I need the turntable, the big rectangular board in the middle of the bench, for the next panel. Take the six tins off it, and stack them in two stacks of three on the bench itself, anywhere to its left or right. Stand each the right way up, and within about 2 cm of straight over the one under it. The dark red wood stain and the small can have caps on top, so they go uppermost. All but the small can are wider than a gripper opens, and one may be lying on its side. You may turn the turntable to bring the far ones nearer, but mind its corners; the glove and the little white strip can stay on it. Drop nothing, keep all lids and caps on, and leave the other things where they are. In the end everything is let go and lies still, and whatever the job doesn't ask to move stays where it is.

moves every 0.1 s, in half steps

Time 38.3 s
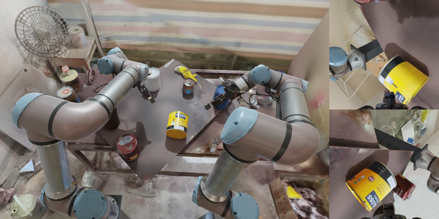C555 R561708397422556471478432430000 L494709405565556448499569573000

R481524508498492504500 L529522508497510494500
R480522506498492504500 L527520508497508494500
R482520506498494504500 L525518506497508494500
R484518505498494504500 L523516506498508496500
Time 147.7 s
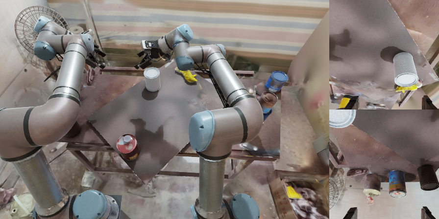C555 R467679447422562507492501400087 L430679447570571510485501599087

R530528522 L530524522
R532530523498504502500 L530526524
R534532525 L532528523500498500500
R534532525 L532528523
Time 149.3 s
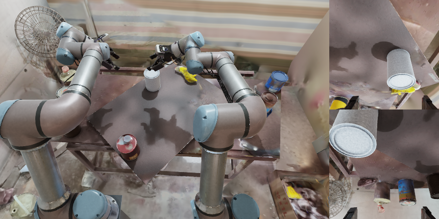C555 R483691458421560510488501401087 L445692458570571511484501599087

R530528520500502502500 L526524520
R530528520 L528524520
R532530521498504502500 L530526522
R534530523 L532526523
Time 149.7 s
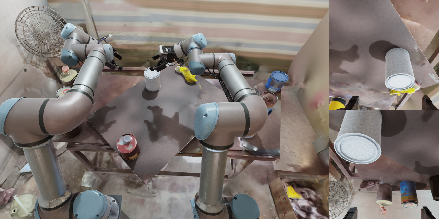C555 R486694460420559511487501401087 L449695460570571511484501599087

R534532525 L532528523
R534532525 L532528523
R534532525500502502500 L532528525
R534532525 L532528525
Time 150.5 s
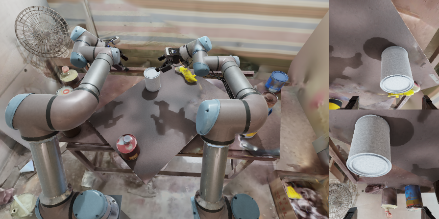C555 R494700465420559512485500401087 L456701465570571511484501599087

R532530521 L530524524
R532530521 L530524524
R530528520500502502500 L528522522
R528526520 L526520520
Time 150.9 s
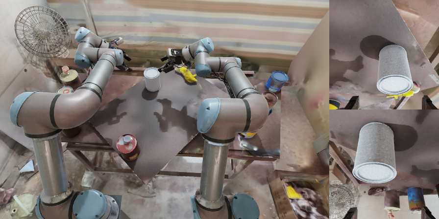C555 R497703467420558513484500401087 L459704467570571511484501599087

R526524518 L524518518
R521522516500502502500 L521516516
R521520514 L519516514
R519518512 L517514515502498500500
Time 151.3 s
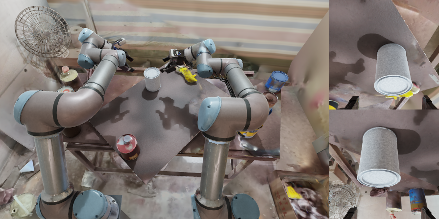C555 R500705469420558514484500401087 L462706469570571511484501599087

R515516511 L513512513
R515516511 L511510511
R513516509 L511510509
R513514509 L511512507
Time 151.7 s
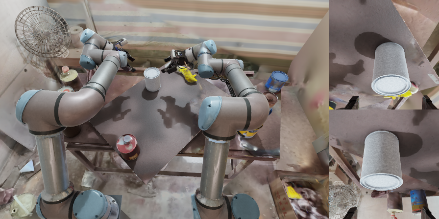C555 R502706470419558514483500401087 L464707471570571512483500599087

R511512509 L511510507
R511512509498502500500 L509510507
R509510507 L508508505
R509510507 L506508505
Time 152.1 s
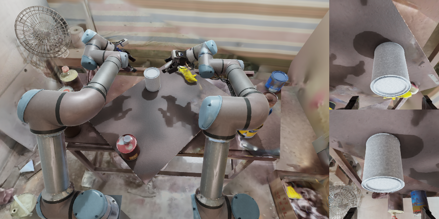C555 R503707471420558514483500401087 L465708471570571512483500599087

R509508507 L506506505
R507508507 L504504506
R507508507 L504504506
R506508505 L504504506
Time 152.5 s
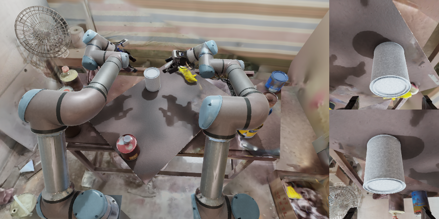C555 R504708472420558514482500402087 L466709472570571512483500599087

R506508505 L505504508
R506508505 L507504507
R506508505 L507504507
R506508505 L506504505
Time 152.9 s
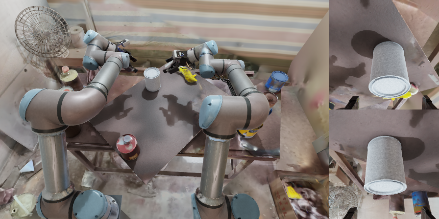C555 R505708472420558514482500402087 L466709472570571512483500599087

R506508505 L504504506
R506508505 L504504506
R506508505 L504504504
R504506504 L502502504
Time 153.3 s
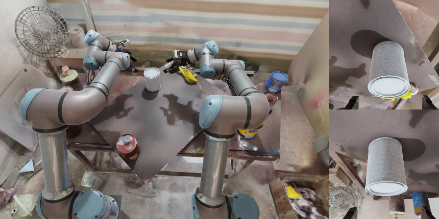C555 R505709472420558514482500402087 L467710473570571512483500599087

R502506504
R502504502
R502504502
hold
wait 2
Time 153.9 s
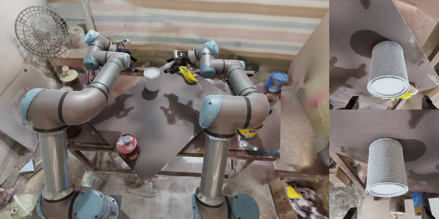C555 R506710473420558514482500402087 L467710473570571512483500599087

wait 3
R494510501 L506510499
R488520503 L510522501
R482530504 L516532503
R478538504 L518540502
R476544502 L520544502
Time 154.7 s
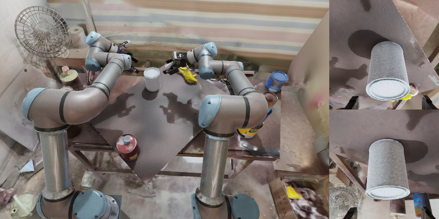C555 R504712473419558514482500402087 L469713474570571512483500599087

R476546502 L520544502
R476546502 L520546502
R476546502 L520546502
R480538502 L516538501
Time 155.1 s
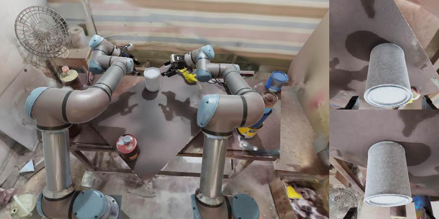C555 R502717474419558514482500402087 L471717474570571512483500599087

R480538502 L518538500
R480538502 L518538500
R478542502 L518540500
R478542502 L520542502
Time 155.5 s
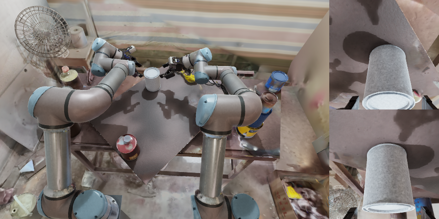C555 R499722474419558514482500402087 L473722474570571512483500599087

R478542502 L518540502
R480540502 L518540502
R482538502 L516536501
R484534501 L514534501
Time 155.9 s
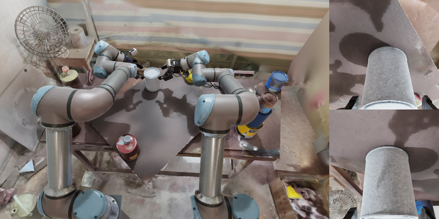C555 R497726475419558514482500402087 L475727475570571512483500599087

R484532501 L514530501
R486528501 L512528499
R486526501 L512526499
R488520501 L508520499
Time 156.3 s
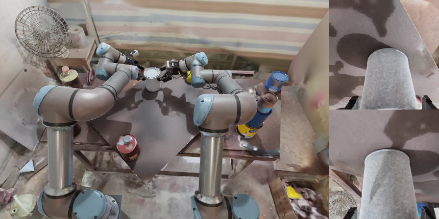C555 R496730475419558514482500402087 L477729475570571512483500599087

R490518501 L508520499
R490516501 L508518499
R492514501 L506516499
R492514501 L506516499
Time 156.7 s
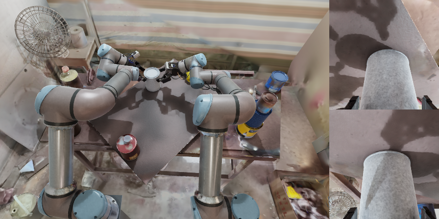C555 R494732475419558514482500402087 L478732475570571512483500599087

R492512501 L506514499
R492512501 L506514499
R492510501 L506514499
R494510501 L504512500
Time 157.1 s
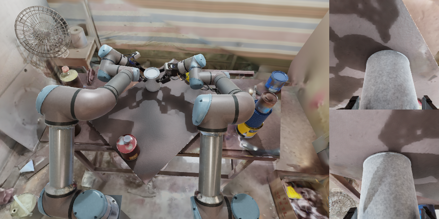C555 R494733475419558514482500402087 L479733475570571512483500599087

R494510501 L504512500
R494508501 L504510498
R494508501 L504510498
R494508501 L504510498
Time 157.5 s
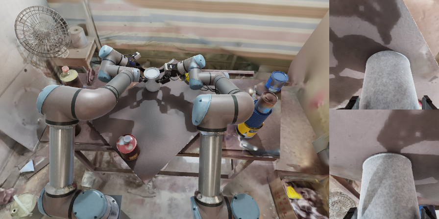C555 R493734475419558514482500402087 L479734475570571512483500599087

R496508500 L504510498
R496508500 L504510500
R496508500 L504510500
R494508501 L504510500
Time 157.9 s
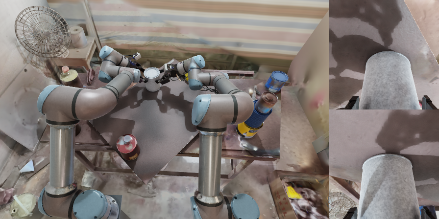C555 R493735475419558514482500402087 L480735475570571512483500599087

R494508501 L504510500
R494506501 L502508500
R496504500 L502508498
R498502500 L500506498
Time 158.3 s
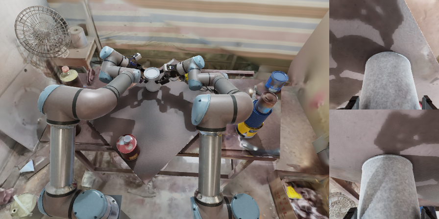C555 R492736475420558514482500402087 L480736475570571512483500599087

L500504498
L500504498
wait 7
R498500500500502502494 L500500500500500500495
R498500500500502502494 L502500500500500500494
R498500500500502502489 L502500500500500500489
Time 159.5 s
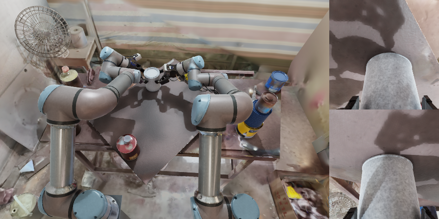C555 R492736476419557515482500402086 L480736475570571512483500599086

R498502500500500500489 L502500500500500500489
R498502500500500500491 L502500500500500500492
R500502500500500500492 L504500498498500500494
R500502500500500500492 L502498502498500500495
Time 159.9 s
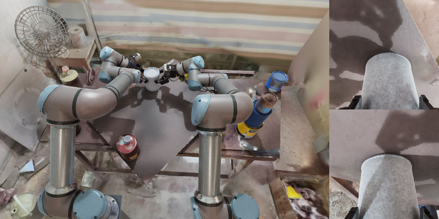C555 R492736475419557515482500402085 L479736476570571512483500599081

L502498502498500500495
L502498502498500500495
hold
hold
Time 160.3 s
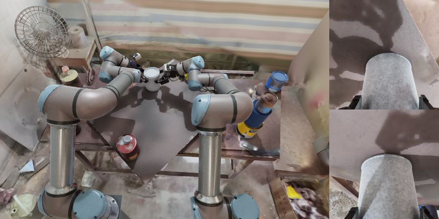C555 R492736476419557515481500402085 L479736476569571512483500599081

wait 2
R498494498 L502490500
R498486498 L502482502
R496472498 L500466500
R496456496 L500450500
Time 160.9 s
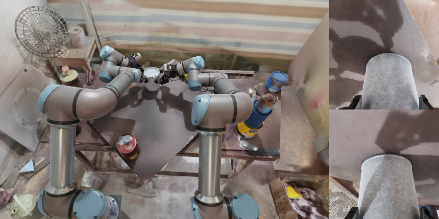C555 R492735475419557515481499402085 L479736476569571511483501599081

R481438488 L485434489
R466428477 L470422480
R445420463 L449416464
R427416450 L432412452
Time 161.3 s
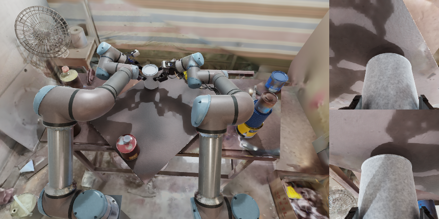C555 R489728473419557515481499402085 L476728474569571511483501598080

R408410434 L412406437
R395404425 L399400426
R382398414 L387392417
R406420432 L410414433
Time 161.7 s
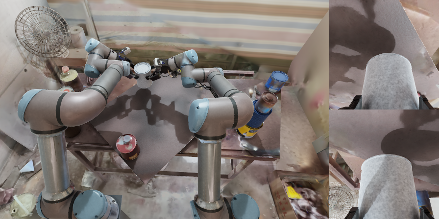C555 R477717465419557515481499402085 L465717466569571511483501598080

R399416426 L404412430
R395414423 L399408426
R384404416 L389398419
R374396408 L378390412
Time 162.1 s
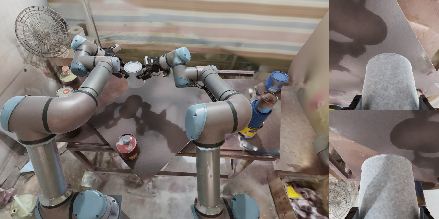C555 R465707457419557515481499402085 L452707457569571511483501599080

R401418426 L406412430
R397416424 L402410428
R393412423 L397406424
R382402414 L387398417
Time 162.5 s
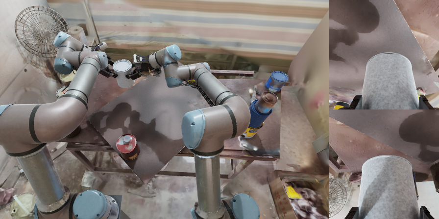C555 R454699449419557515481499402084 L441699449569571511483501598080

R406420432 L410416433
R402416428 L408412432
R399414426 L406410430
R397412424 L404408428
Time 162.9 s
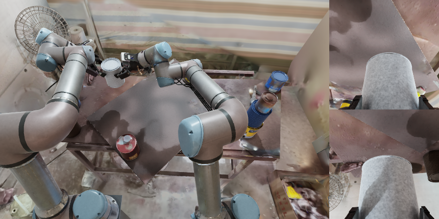C555 R441688439419557515481499402084 L428688440569571511483501598080

R395410423 L401406426
R402416428 L408412430
R410422433 L416418435
R423434442 L429428446
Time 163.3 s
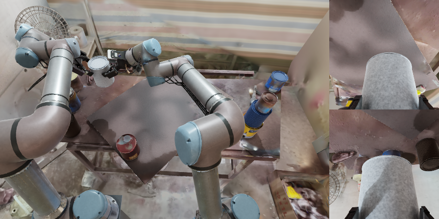C555 R429678431419557515481499402084 L416678432569571511483501598080

R433444449 L440438453
R448456460 L455450464
R459464469 L465460471
R474476478 L478470480
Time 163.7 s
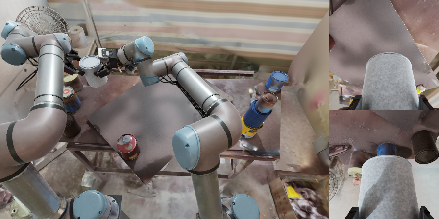C555 R423673427419557515481499402084 L410673427569571511483501598080

R483484485 L489478487
R489490489 L495484492
R493494493 L500488496
R496494494 L502488498
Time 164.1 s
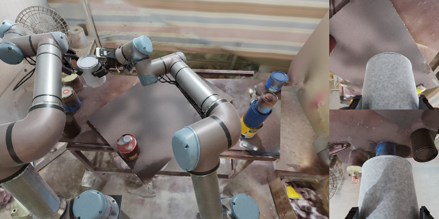C555 R421672426419557515481499402084 L408672426569571511483501598080

R496496494 L502490498
R498496496 L502490498
R498496496 L502490498
R498496496 L504490498
R489502491 L495496492
R481508484500496498490 L487502487
R474514478 L478508480502498500490
R468520475500494500490 L474514476
R466524473500494500490 L470518474502496500490
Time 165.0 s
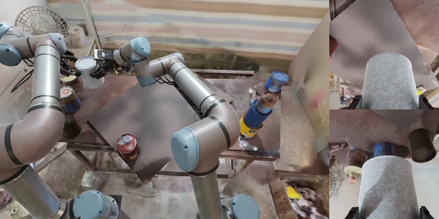C555 R419673424419558514482499402084 L406673424569571512482501598080

R464524473500494500490 L470518474
R464526473 L468520473502496500490
R464526473500494500490 L468520473
R470520476 L474516478
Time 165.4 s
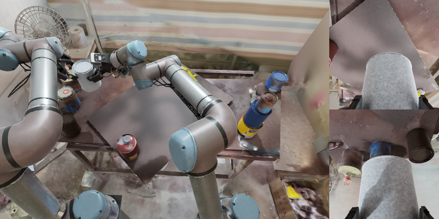C555 R415676421419557513484499401084 L402676421569571513480501598080

R470520476 L474514478502496500490
R468520477500496500490 L474516478
R466522475500494500490 L472516476502496500490
R464524475 L470518474500496500490
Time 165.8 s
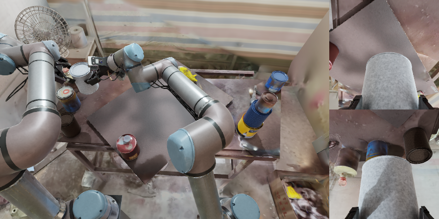C555 R412678419419557511486499401084 L398679418569571514479501598080

R464524473 L470520472500496500490
R464524473500494500490 L470518472500496500490
R464524473 L470520472502496500490
R464524473500494500490 L470520472502494500490
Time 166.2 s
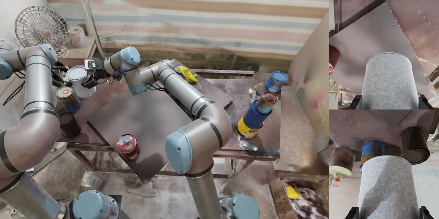C555 R408681416419558510487499401084 L395681416569571515477501597080

R470520478 L474514478
R470520478 L474514478
R468520479500496500490 L474514478
R466522477500494500490 L472516476500496500490
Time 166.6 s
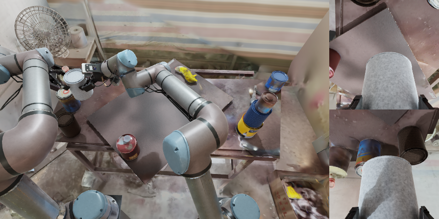C555 R404684413419558508489499401084 L391684413568571517475501597080

R464522475 L470518474
R464524473 L470518474
R464524473502494500490 L470520472500496500490
R464524473 L470520472
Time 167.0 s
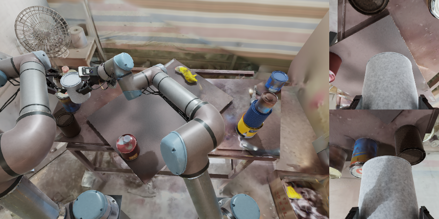C555 R400687411419558507491499400084 L387687410568571517474501597080

R464524473500494500490 L470520472502494500490
R470518478 L476514478
R470520478 L476514478
R468520477500496500490 L476514478
